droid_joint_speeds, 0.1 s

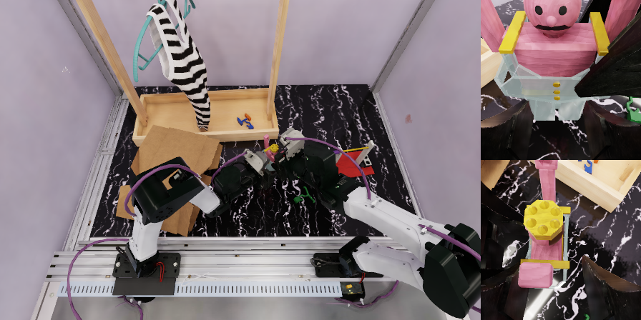R joints 34 65 33 6 -3 -7, 290 -105 151, 72 54 -43, 63 -78 7, 55. L joints -53 117 40 75 -1 0, 307 -87 94, 61 -79 -2, -79 -61 0, 54. Camera -118 7 853, 51 2 -86, 0 -100 -2

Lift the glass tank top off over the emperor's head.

[-0.01, -0.01, 0.01, -0.01, -0.02, -0.01, 0.36, 0.00, 0.00, 0.00, 0.00, 0.00, 0.00, 0.84]
